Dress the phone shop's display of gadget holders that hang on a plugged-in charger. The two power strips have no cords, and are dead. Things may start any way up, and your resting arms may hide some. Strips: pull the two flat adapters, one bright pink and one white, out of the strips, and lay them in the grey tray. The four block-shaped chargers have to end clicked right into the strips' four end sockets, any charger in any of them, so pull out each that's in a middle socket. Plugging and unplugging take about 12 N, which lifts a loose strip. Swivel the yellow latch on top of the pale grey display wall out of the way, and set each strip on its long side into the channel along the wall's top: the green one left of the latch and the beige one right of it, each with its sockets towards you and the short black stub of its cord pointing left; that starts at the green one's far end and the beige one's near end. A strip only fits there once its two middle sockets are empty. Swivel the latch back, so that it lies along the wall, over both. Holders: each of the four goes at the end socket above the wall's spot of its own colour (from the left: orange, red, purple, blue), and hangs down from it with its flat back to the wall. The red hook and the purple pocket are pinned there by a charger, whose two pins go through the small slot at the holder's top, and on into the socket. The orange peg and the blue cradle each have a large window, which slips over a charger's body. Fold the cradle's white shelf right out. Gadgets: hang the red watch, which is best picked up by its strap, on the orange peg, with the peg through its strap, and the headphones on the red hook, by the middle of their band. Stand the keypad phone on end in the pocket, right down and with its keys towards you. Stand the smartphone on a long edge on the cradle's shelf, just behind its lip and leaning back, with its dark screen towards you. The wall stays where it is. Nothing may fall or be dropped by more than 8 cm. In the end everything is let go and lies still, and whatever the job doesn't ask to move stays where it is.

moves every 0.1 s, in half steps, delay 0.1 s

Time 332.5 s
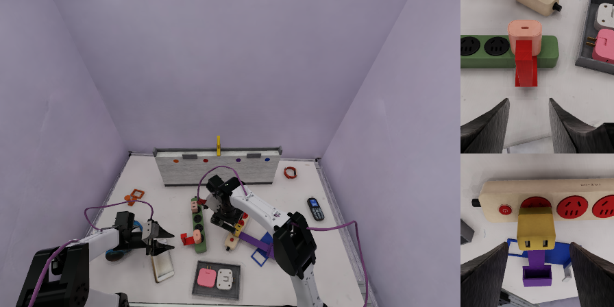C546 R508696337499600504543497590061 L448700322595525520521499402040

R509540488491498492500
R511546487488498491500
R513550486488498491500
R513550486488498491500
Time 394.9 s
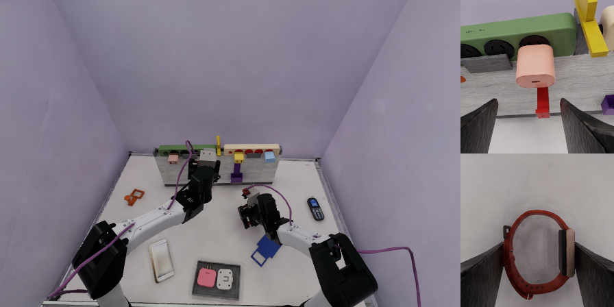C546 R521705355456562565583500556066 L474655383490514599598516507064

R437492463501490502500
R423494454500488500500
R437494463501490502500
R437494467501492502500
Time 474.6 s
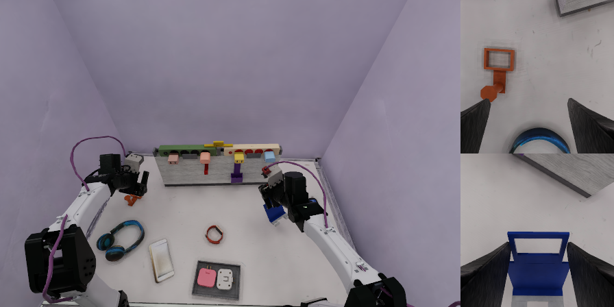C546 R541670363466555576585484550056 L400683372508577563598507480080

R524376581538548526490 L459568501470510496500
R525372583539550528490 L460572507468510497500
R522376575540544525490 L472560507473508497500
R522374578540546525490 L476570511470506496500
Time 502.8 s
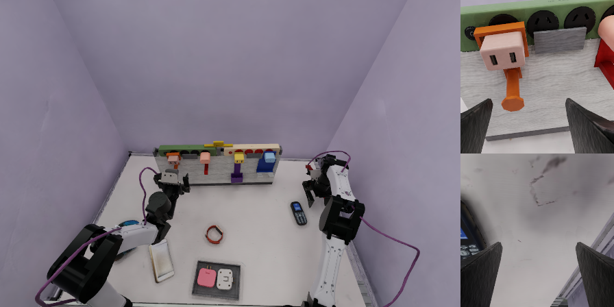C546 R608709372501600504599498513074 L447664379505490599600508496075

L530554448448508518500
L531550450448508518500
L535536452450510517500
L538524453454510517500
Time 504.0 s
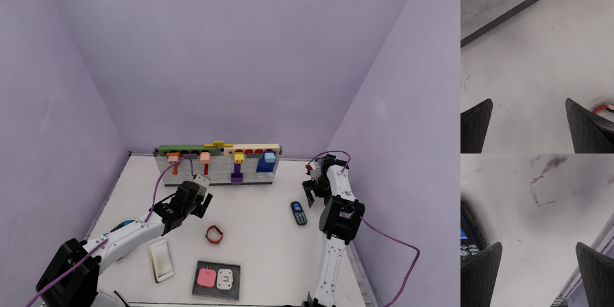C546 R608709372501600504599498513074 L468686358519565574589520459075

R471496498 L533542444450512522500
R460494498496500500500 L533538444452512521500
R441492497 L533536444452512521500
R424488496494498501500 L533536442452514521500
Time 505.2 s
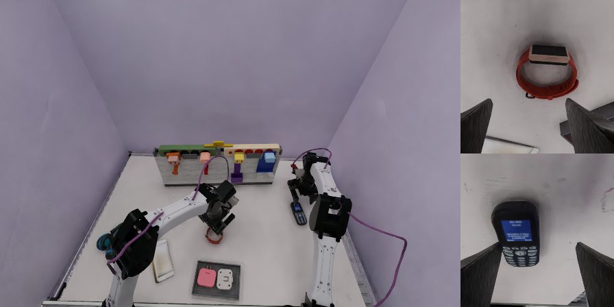C546 R590708372500600500599500514074 L485704338508599515574504433075

R476494486 L503504485491504508500
R479496484 L507502492492504507500
R479496487 L509506492494504506500
R480494489 L505504493494504506500
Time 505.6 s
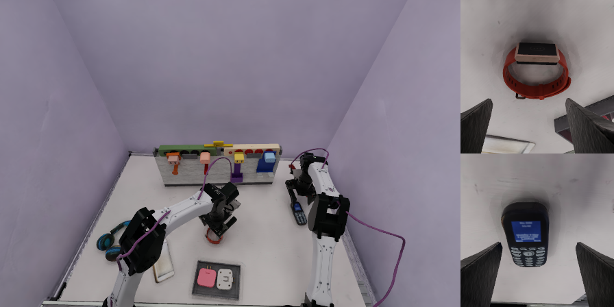C546 R587709372500600498599500514074 L486706336505600508573501431075

R481496490 L501506495496504505500
R482498489 L502506499
R486498492
R488496495 L502498503
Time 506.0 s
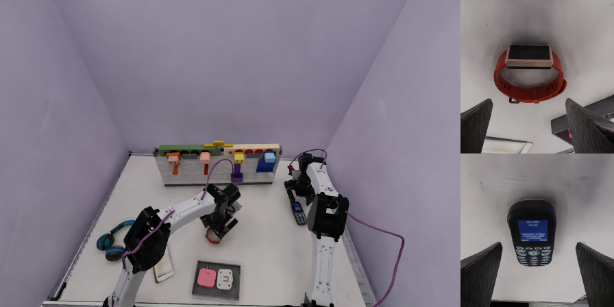C546 R586709371500600497599501514074 L486708334504600504572500431075

R489494497 L500496504
R491494496 L500496504
R491494496 L500496504
R492494498 L500496504
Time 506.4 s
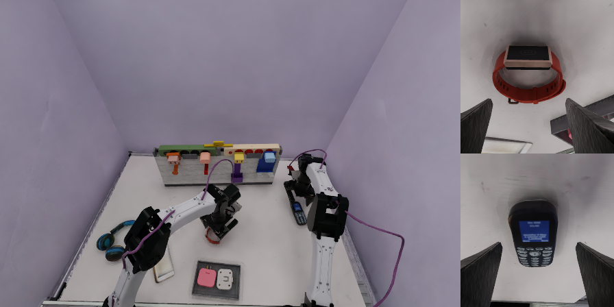C546 R586710371500600497599501513074 L486708334504600503572499431075

R496494500 L500496504
L500496507
L500496507
R502504496 L500496507
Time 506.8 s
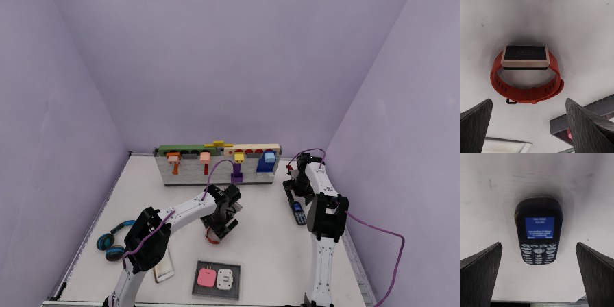C546 R584708371501600498599500514074 L487708334504600504571499430075

R501504497 L496498505
L495500503
L497500502
hold
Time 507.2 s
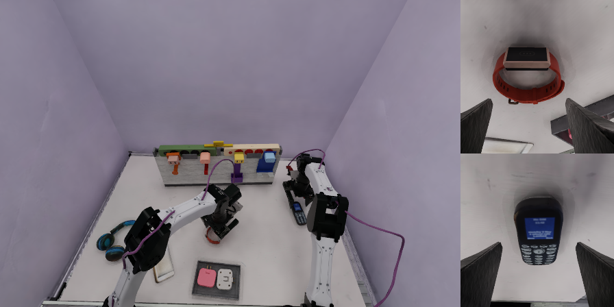C546 R584709370501600498599499514074 L487708335504600505571500430075

hold
hold
hold
hold
R500498507 L501514502499506503512
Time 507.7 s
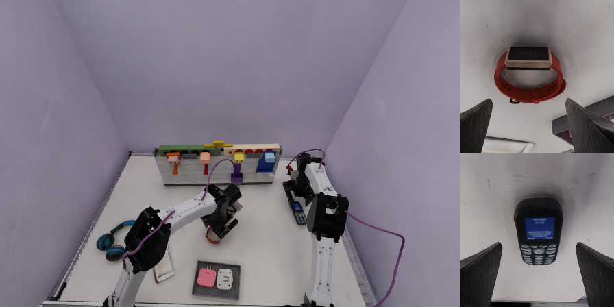C546 R584709370501600498599499514074 L487708335504600505571501430075

R498498513498498501500 L502528503499512505512
R498498513 L501540502497510506509
R499502510 L503546501496508505500
R497530495489498502500 L503540501
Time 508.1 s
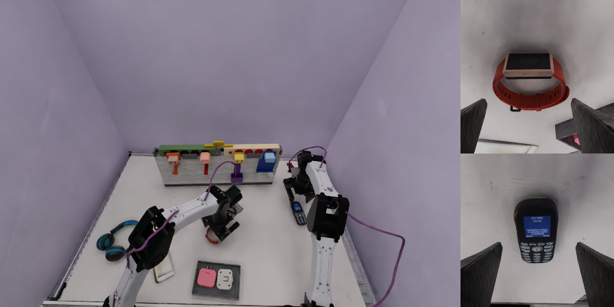C546 R585706373501600502599498514074 L486712335501600503569501427087

R496548489485498502500 L504532502498502501500
R496556489485498502500 L505522504
R496562489483498503500 L503516501
R496562489483498503500 L503510501
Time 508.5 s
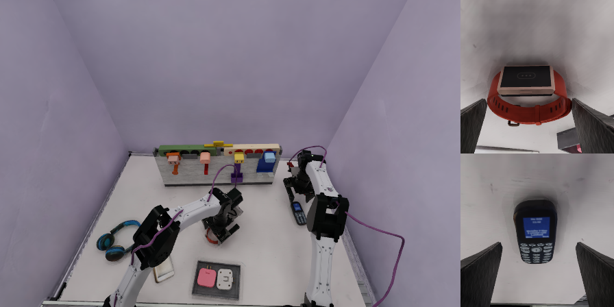C546 R585706373501600502599499514074 L486716335499600501568501427087

R496560489483498503500 L504504502
R497558490485498502500 L504504502
R496554493488498503500 L504504502
R496552493488498503500 L504502502
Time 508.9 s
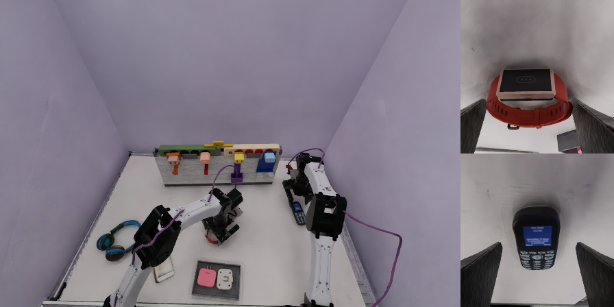C546 R585710372501600498599499514074 L486717335499600501568501427087

R497546495489498502500
R497546495489498502500
R497542495489498502500 L498502497
R497540495491498501500 L498502497
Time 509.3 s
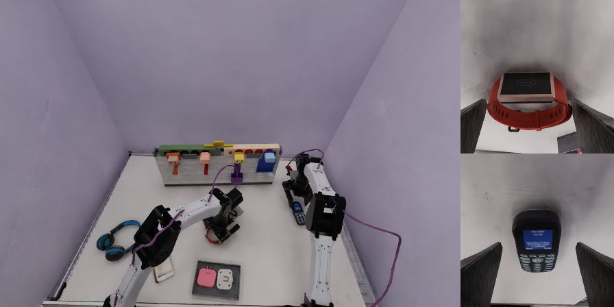C546 R585711372501600497599500514074 L487717335500600502568501426087

R495538496491498501500 L497502495
R496538498491498501500 L497502495
R497534495492498502500 L497502495
R497522499
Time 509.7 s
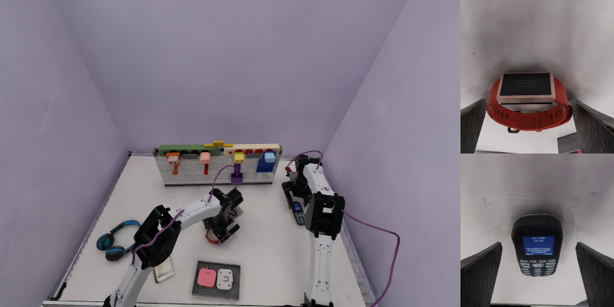C546 R585715371500600494599500514074 L487717335499600501568501426087

R498502504
R499492505
R499494505
R498494504
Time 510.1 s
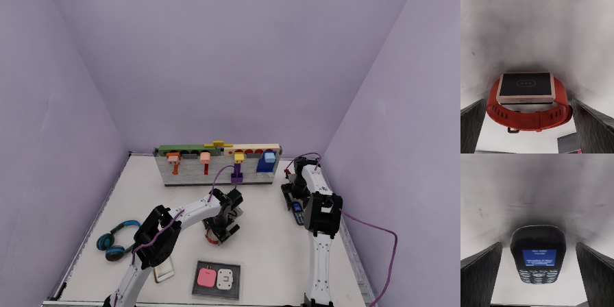C546 R584717371500600492599501514074 L487717335499600501568501426087

R498494504
R499496503
hold
hold
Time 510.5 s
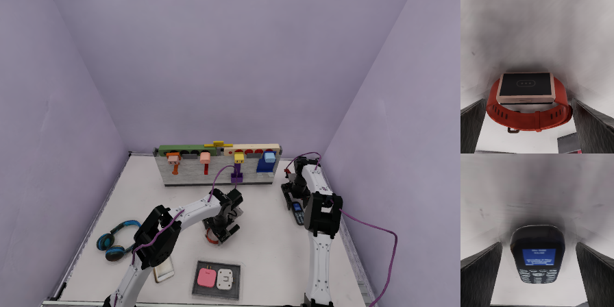C546 R584716372500600493599500514074 L487717335499600501568501426087

hold
R500498500500500500460 L499498498500500500475
R500498500500500500460 L499498498500500500475
R500498500500500500460 L498498501501500502481
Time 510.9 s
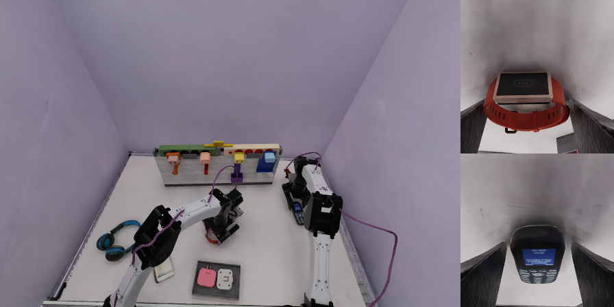C546 R585716372500600493599500514057 L487717334500600501567501426073

R500498500500500500460 L495498507
R500498500500500500460 L496498509
R500498500500500500460 L498498508
L498498508
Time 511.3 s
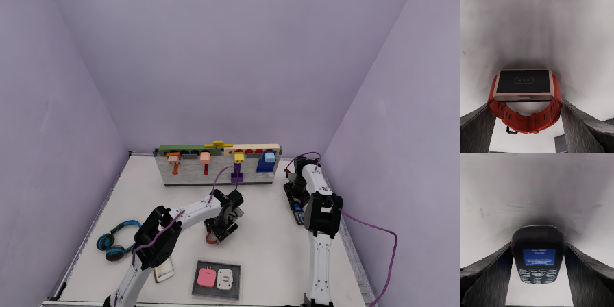C546 R585716372500600493599500514050 L487717334500600500567500426064

L500498507
L500498507
L500498507
L501498506
L501498506
L500498507
L500498507
L501498506
L502498503
L504498502
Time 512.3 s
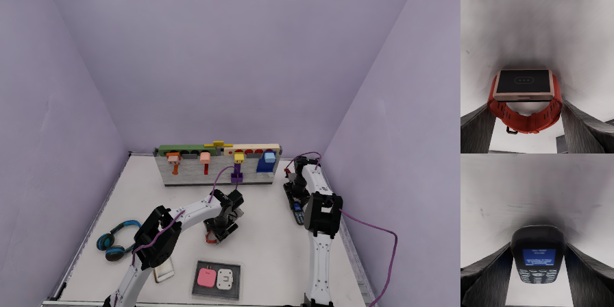C546 R585716372501600494599500514050 L487717334498600502567502426064

L504500500
L504500500
L506500499
L504500500
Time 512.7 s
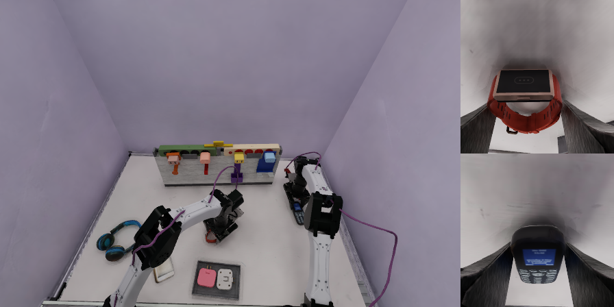C546 R585716372501600494599500514050 L486717335498600502567503426064

L504500500
L503500498
L503502498
L502502496
L502502496
hold
R500490500502500499490 L501492497499500498500
R500482500504500500490 L501484497500500496500
R492464493512500500490 L497470502505498493500
R484448488519500501490 L495456507512496489500
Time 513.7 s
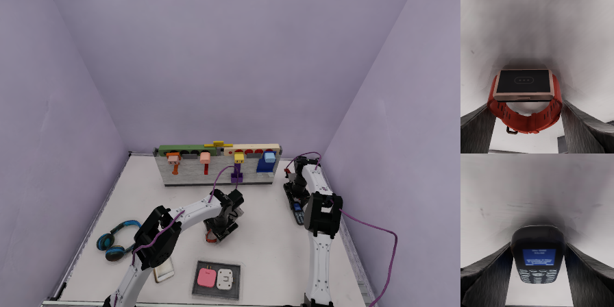C546 R584716372500600493599500514050 L487717335498600502567503426064

R468430477533500502490 L485440513522492485500
R454416480549502502490 L474426519529488483500
R440418488562504503490 L467424531539484480500
R434430501570506506490 L464428542544480479500
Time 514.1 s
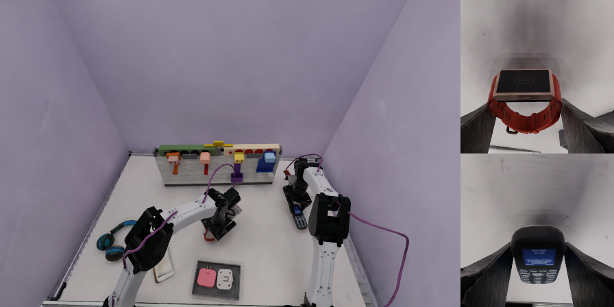C546 R580709363500600500599500516050 L485711335503600508569504427064

R429446518573508506490 L458440547548476479500
R429456525572508509490 L458446552551474480500
R428456532572510509490 L457450553553474479500
R428450539573510511490 L459446556554472478500
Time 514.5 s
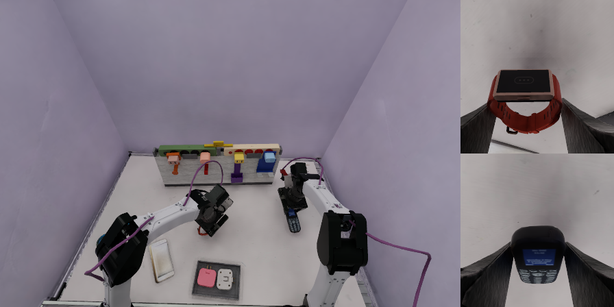C546 R569701358499596526599497517050 L478704339510596526575510435064

R428442544576510512490 L461442560556472477500
R430438547576510512490 L460440562556472477500
R431436549577512513490 L460438562556472477500
R435432551576514512490 L459438561556472477500
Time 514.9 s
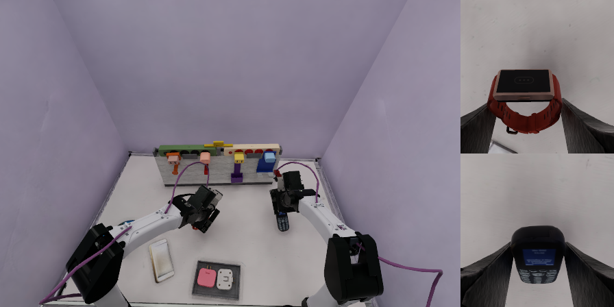C546 R557696358494586551598497517050 L471699344514587546583515446064

R435430551579514512490 L459436561559470478500
R437424550579514512490 L458436559559470478500
R438420549580516514490 L456432560558470476500
R440412548581516516490 L453430559559470475500
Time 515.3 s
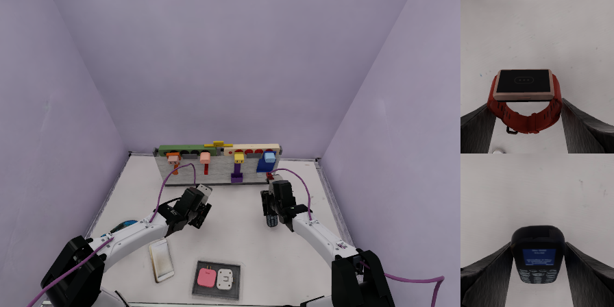C546 R546692360491570571598495517050 L465694349515575565589518459064

R440408548582516518490 L453426559559470475500
R441404546583516519490 L452424558561470474500
R444400546584516521490 L453422555561470474500
R445396548583516524490 L450420554561470474500
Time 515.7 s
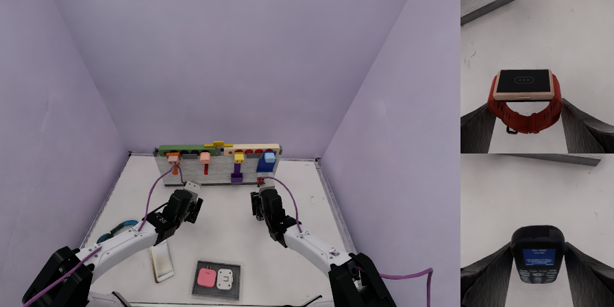C546 R534687362489548587598493516050 L458689355512559580595518473064

R446398550583516524490 L449418552561470474500
R449408548579516521490 L448414551563472473500
R452412549576516521490 L449412548563472473500
R456406551576514521490 L448412546561472474500
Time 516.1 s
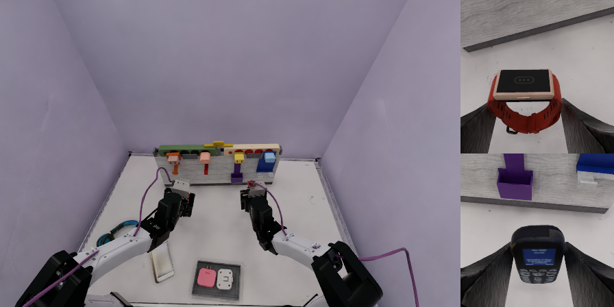C546 R522680368488520597599494513050 L451684361507540591598514487064

R461400560575514522490 L453410546558474476500
R465390567573512523490 L455420547553478479500
R475382553565510525490 L464442534541482483500
R489390545555508524490 L471462530531486489500
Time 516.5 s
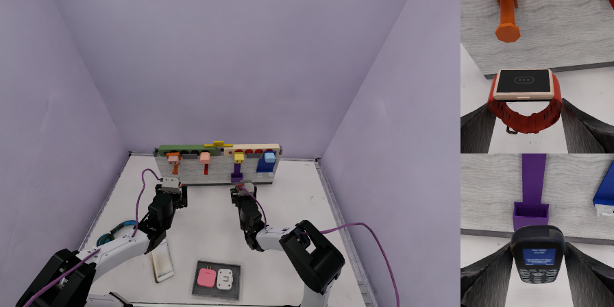C546 R514679377490498599599492510050 L446675368500519598600505499064

R498406536545506522490 L477470525523490491500
R499422538539506519490 L480472525521490492500
R504440530530504515490 L480472521519492493500
R512452525524504514490 L487468521518494494500
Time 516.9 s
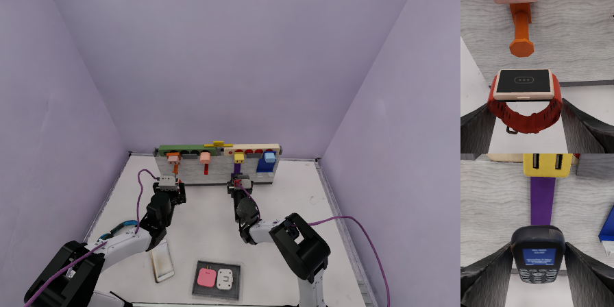C546 R510671383492483598600495508050 L443675372497514599600503503064

R515454522521504513490 L490464522518494494500
R516454523521504513490 L492464523516496495500
R517458525520504511490 L495462524516496495500
R515462522518502511490 L494462522516498495500
